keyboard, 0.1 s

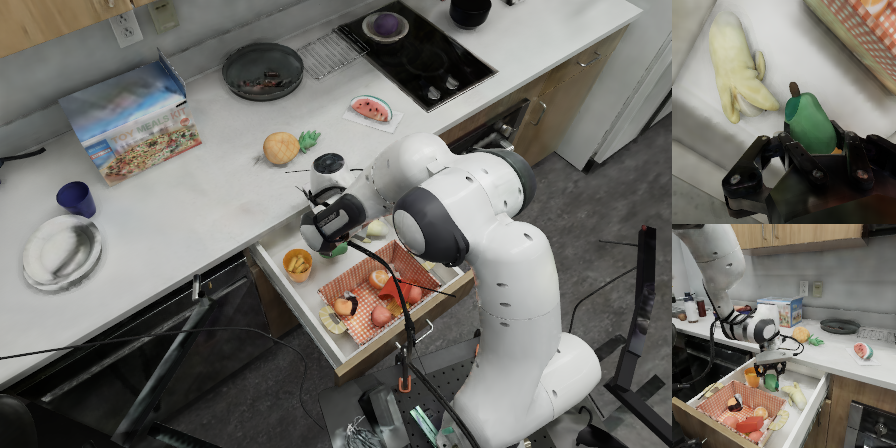R -14 1136 668, 0 100 0, -22 0 -97, 56. Camera 1239, 0 84 54, 100 0 0

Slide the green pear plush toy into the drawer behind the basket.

> f5 x40
